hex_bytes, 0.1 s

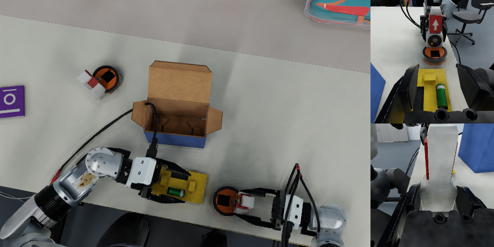R 118 859 50, -97 17 19, 20 2 98, 42. L -6 831 81, 94 26 -24, -24 -3 -97, 48. Camera 899, 0 97 25, 100 0 0

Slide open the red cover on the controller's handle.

800800800800800800A988488008C58248928106E5
